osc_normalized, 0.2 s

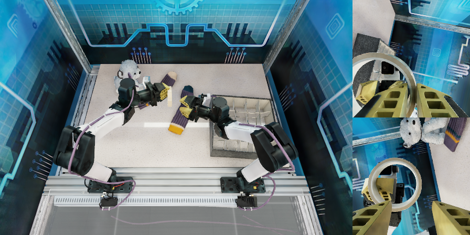R 321 -26 208, 43 90 -9, -20 0 -98, 48. L 359 41 272, 43 -89 -12, 20 -3 98, 9. Camera -174 3 956, 50 0 -87, 0 -100 0

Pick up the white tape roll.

[0.000, 0.000, 0.000, 0.000, 0.000, 0.000, -0.04, 0.001, 0.003, -0.003, 0.000, 0.000, 0.000, 1.00]
